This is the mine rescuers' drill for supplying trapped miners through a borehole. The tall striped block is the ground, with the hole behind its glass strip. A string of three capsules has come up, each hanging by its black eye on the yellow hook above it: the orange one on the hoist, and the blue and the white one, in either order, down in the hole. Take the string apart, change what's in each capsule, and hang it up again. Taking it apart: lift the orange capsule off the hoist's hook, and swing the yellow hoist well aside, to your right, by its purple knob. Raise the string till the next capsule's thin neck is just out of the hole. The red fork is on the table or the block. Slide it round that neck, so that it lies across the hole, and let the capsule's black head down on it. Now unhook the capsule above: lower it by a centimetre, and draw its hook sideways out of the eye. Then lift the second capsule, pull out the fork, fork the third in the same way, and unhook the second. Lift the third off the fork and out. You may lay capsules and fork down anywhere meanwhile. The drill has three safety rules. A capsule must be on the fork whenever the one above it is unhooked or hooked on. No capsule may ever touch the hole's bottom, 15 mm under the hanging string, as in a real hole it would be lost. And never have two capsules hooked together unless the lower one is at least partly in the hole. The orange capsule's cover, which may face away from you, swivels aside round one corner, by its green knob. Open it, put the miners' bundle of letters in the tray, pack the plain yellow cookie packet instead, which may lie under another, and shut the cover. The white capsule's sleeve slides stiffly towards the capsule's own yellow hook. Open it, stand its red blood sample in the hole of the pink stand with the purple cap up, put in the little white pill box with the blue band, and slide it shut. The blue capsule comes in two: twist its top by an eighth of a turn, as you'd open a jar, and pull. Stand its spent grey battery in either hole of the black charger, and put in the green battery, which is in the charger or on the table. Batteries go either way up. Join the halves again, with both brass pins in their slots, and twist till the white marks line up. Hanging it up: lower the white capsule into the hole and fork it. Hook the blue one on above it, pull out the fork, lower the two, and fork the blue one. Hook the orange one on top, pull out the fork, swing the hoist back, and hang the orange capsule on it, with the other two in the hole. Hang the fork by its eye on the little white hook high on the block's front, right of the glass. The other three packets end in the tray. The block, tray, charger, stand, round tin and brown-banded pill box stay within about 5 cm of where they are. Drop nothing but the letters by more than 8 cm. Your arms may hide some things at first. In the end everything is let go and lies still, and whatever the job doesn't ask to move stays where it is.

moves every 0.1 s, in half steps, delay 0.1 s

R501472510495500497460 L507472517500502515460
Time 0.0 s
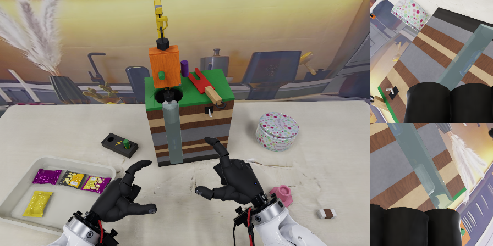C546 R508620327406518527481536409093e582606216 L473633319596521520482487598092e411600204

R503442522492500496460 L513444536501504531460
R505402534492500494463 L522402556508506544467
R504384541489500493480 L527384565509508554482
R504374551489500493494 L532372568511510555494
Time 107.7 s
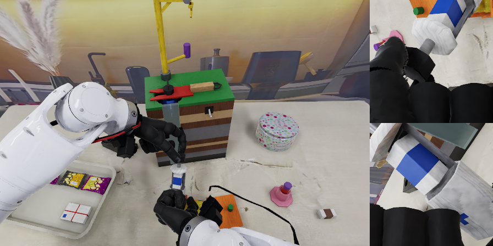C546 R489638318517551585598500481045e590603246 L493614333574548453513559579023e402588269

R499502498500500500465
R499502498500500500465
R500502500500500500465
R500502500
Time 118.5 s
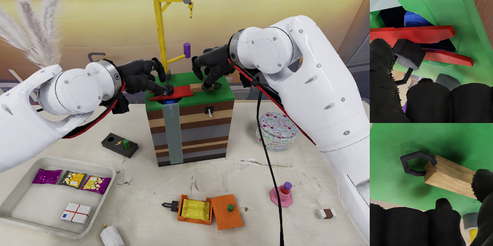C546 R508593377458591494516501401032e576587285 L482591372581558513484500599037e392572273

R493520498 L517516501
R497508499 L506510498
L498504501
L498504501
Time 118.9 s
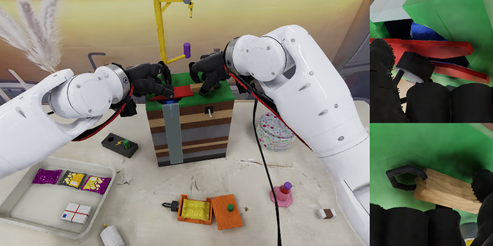C546 R507596376458591493516500401032e575588285 L485593373581558513484500599037e394574275

L500504500
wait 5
R500500500500500500468 L500502500499500498461
R500500500500500500468 L500502500499500498461
R502500499499500498489 L500502500500502500479
R502500499499500498489 L500502500500502500479
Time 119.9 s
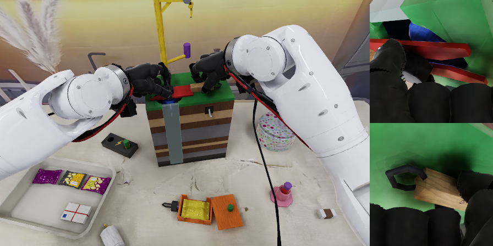C546 R507596376458591494516500401015e575588284 L485594373581557513484500599025e395574275

R500500500500500500489 L499502498500500500479
hold
hold
hold
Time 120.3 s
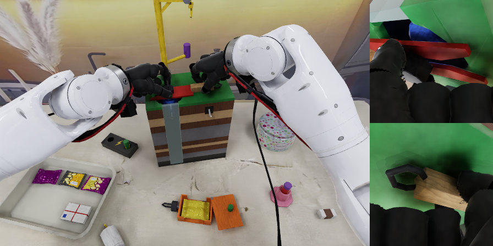C546 R507596376458591493516500401015e575588285 L485594373581557513485500599025e395574275

hold
L500492500
L501484502498502501490
R518498503 L501486502
R535496506 L501486504
R558496511 L501490502
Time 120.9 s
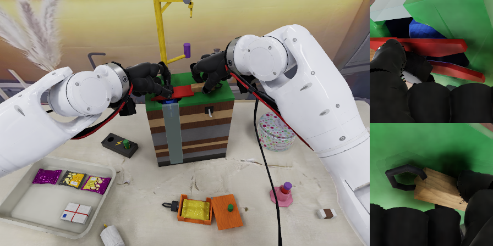C546 R507596376458590493516500401015e575588284 L485593372581558511485501599025e394573275

R569500512 L501490502
R571500513 L501490502
R569500512 L501490502
R551502509 L501492502
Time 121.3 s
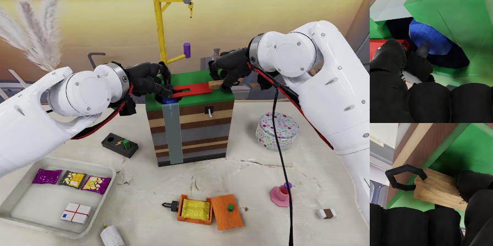C546 R521595378458591493516500401015e581587283 L485593372581558511485501599025e394573275

R538504507 L501494502
R518504503 L501496502
R509502501 L501496502
L501496502
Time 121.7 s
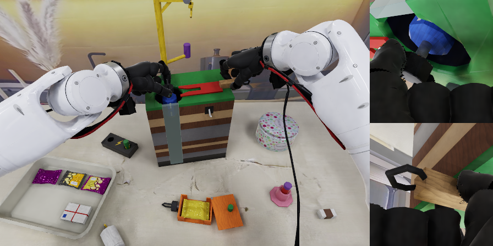C546 R527596379458590494516500401015e584586281 L485592373581558512485501599025e394573275

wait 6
R500500500500500500540 L500468500
R500500500500500500540 L500436500
R513474500500500500530 L499406503
R524446503500500500509 L498402501
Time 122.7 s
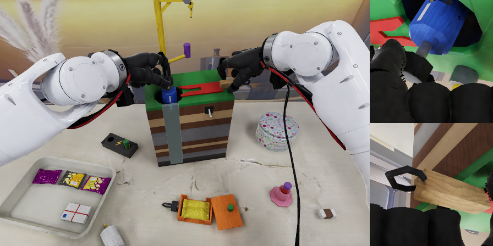C546 R527596379458590493516500401048e585587281 L485584373581558511486501599025e394570277

R512428471513502508500 L501398496
R492434435522502518500 L503400489503502501490
R470454398529500525500 L517434440503516501490
R460462380532500528500 L528466397501528502490
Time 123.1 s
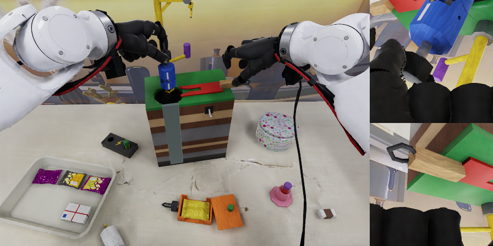C546 R528583371450587503514512402053e589589273 L486565370581558509488501599025e393564279

R453490372526498536500 L534494374499536503490e474512464
R453510372518496545500 L536500373500536500490e478518463
R463558396495492552500 L535534384498540501490
R469592422479488555500 L534562395499546503490
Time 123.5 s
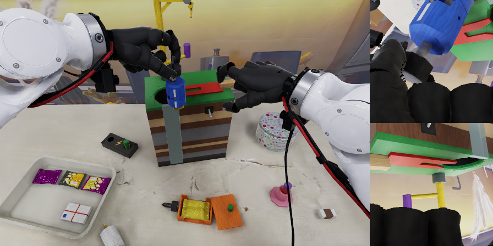C546 R519582347427567514510531405053e591601247 L493563345581558489514500599025e389565273

R482620455468488552500 L525602431498542501490
R487630473463484549500 L519628460497538499490
R491628484463484547500 L512640484496534499490
R490624488462486546500 L511632494496530501490
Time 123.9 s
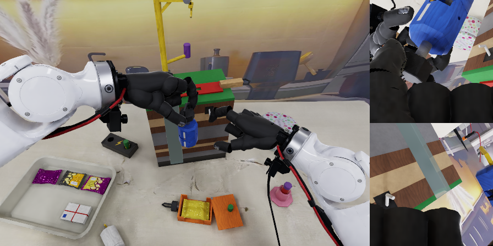C546 R514604337407536493513515402053e585607231 L499582333573558465544499590025e388570268

R491594492470490532500 L506602500496520501490
R492566496479492521500 L504572501496514499490e524532503
R496530499491496511500 L503536501498506501490e515522500
R497512503 L500516500
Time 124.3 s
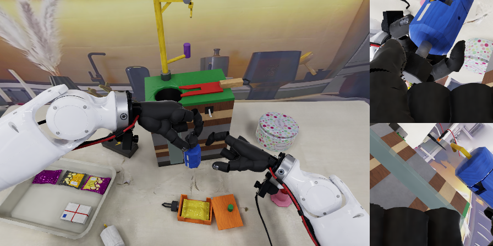C546 R513621335403513482519500402054e582608232 L500600332567558454557500582025e392576270

R497498503
R497496503
R499496503
R498498501
hold
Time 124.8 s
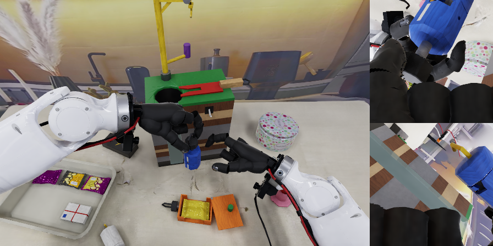C546 R513622335403512481519500402054e581609233 L500601332567558454556500583025e393577269

R499498503
hold
R498498501
R498496501
R498496501
R499496503
R499498503
hold
R480500498
R461502496502498499500
R449502491
R450502493503498501500
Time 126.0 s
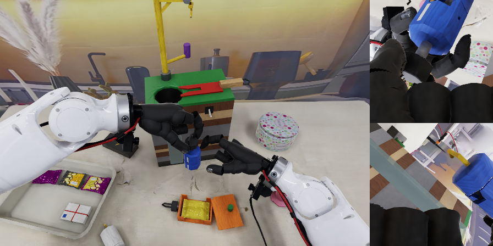C546 R508622334403513481519500402054e579609233 L500601332567558454556500583025e393577269

R454500494
R458502494503496501500
R476500497
R490496501
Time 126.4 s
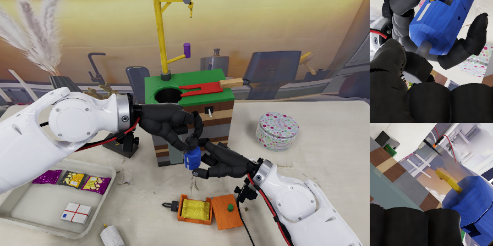C546 R500623332403513479521502402054e575611233 L500601332567558454556500583025e392577269

R497496503
R499496503
R499498503
hold
R499496503
R497496503
R497496503
R498496501
R498496501
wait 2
R499498503500502500460
R499500503500502500460
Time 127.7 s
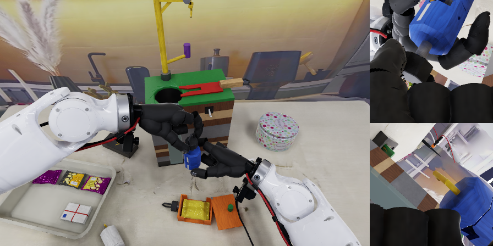C546 R500623332403513479522502402045e575611233 L500601332567558454556500583024e392577269

R498500501498500501467
R498500501498500501467
R500500500500500500467
hold
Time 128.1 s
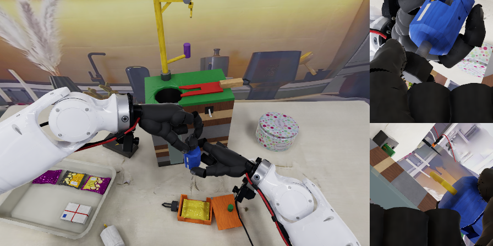C546 R500623332403513479521502402037e574611232 L500601332567558454556500583024e392577269

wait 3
R498500501500510500490 L500498500499490498490
R498500501500522500490 L500498500499478498490
R499500496501528502490 L499500498499472498490
R499500496501530502490 L501498496499472498490
R499500496501530502490 L501498496500472500490
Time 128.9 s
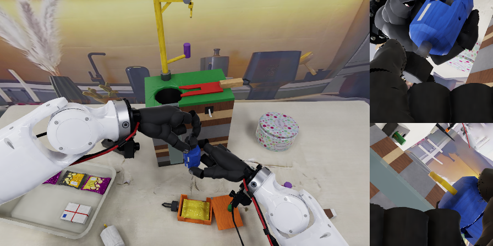C546 R500623333401513495505503400037e571611225 L500601333574557465542501591024e390578265

R499498498501530502490 L501496497500470500490
R499498498499526503490 L501496497499474498490
R497498497499522503490 L501498496499480498490
R497500497501512502490 L499482498500490500490
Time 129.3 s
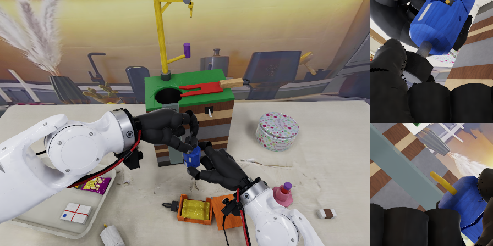C546 R500623333402513516484503401037e564611216 L500601333580557481523501597024e388579261

R497500497 L499466498
L500452500
L500452500
L498456501
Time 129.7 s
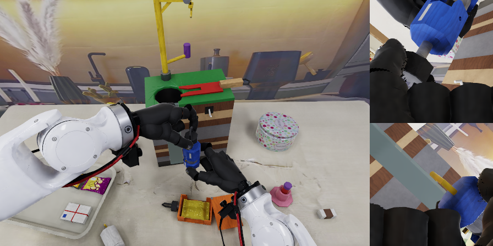C546 R500623333403512519481503402037e562611214 L500595332581557483520502598024e388578261

L498462501
L499476503
L499490503
hold
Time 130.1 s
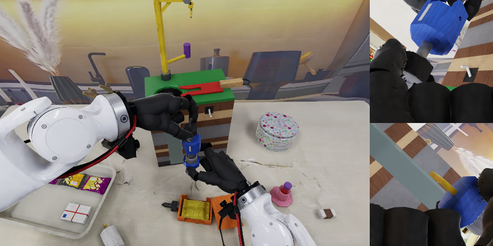C546 R499623333403512519481503402037e562611214 L500589332581557483520501598024e387576262

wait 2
L483492512491500486490
L465488523481500474490
L441490540472498463490
L432488544465498455490
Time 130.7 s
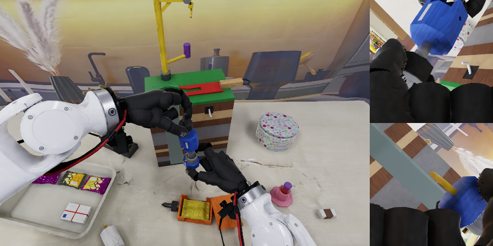C546 R499623333403512519481503402037e562611214 L496586334587543476523508597024e386576259

L418532526471490469490
L413576496480484483490
L432604463490480501490
L448614447500480515490
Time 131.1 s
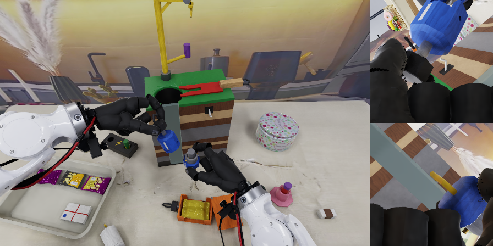C546 R499623333403512519481503402037e562611214 L480594337595521479517520597024e381574249

L466612433505484522490
L471616429504484526490
L475614426506484525490e489482451
L474614424506484525490e494494456
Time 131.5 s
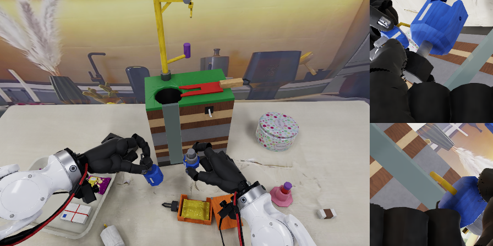C546 R499623333403512519481503402037e562611214 L472613328593535492502516599024e376568238

L475610428506482525490
L476608430508482525490
L484588442504488518490
L490570455500492513490
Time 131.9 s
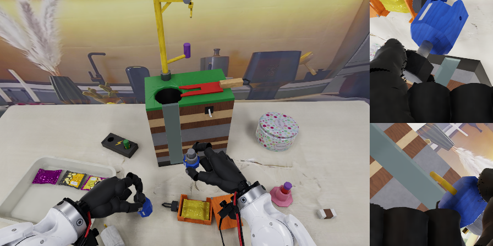C546 R499623333403512519481503402037e562611214 L466637313584554509486506599024e376568230

L493546477500496508490
L497538484
L498530494
L501530496
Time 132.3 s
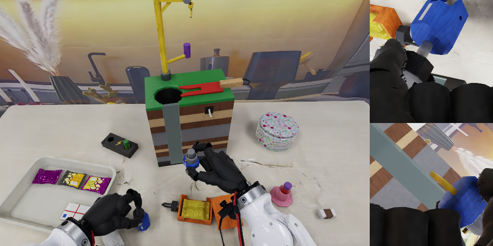C546 R499623333403512519481503402037e562611214 L464646309581558511483505598024e377572228

L501518497
L499506498
hold
hold
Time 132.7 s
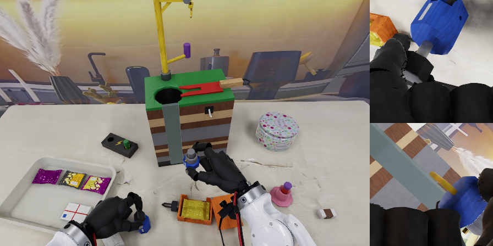C546 R499623333403512519481503402037e562611214 L464649309581558511483506598024e378574228

hold
L501502497502500499514
L501502497500500500509
L501502497500500500506
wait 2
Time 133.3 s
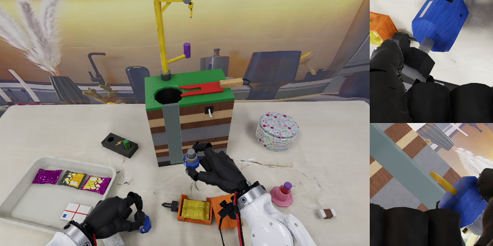C546 R499623333403512519481503402037e562611214 L464649309581558511483505598027e378574228

L501502497
L484488495
L464474492
L479454507508494506500
L509440516515490508500
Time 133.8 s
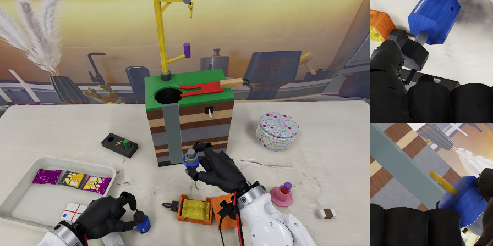C546 R499623333403512519481503402037e562611214 L460646309580559513481504598027e376569228

L554426525521488508500
L577424537524486511500
L589418543518500505500
L583418549511514501500
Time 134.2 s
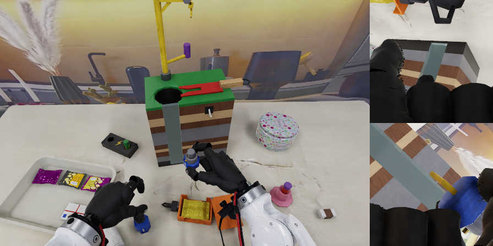C546 R499623333403512519481503402037e562611214 L471632315573562527474488596027e379575229

L569414560501530496500
L564412564493542492500
L548412571493544492500
L541418569491542492500
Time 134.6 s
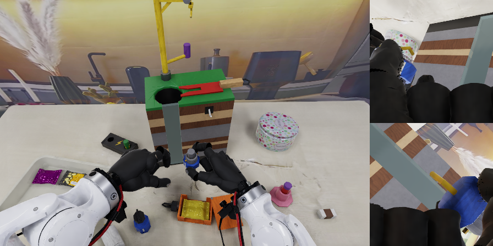C546 R499623333403512519481503402037e562611214 L486617324580559506498492600028e382580240

L526440555496530495500
L518456543499520496500e525516545
L509482520497510499500e515512520
L500488513
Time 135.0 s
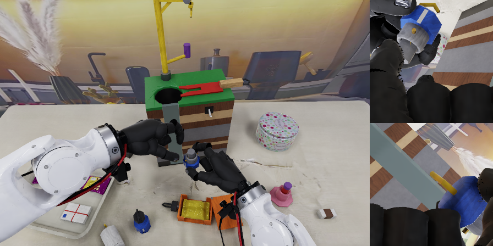C546 R499623333403512519481503402037e562611214 L492606333582556486519497598028e386582251

L497496503
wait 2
L510506499
L522516497501500502500
L532522494501498502500
